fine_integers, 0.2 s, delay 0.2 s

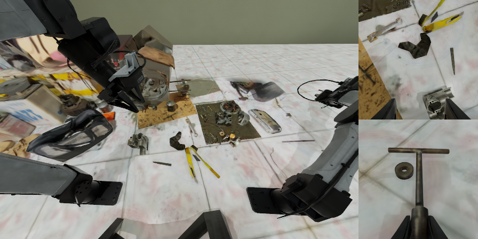R 498 -851 49, 61 -63 -49, -72 -69 0, 16. L 228 153 240, -10 -55 -83, -98 17 1, 44. Camera -13 4 464, 62 4 -78, 4 -100 -2
49789,-85097,4937,22266,-9510,13008,1580,22762,15284,23975,16997,-20192,5040,4354

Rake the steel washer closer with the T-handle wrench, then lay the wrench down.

49708,-85507,5523,22010,-9471,13168,0,22765,15271,23968,16984,-20195,5041,4439
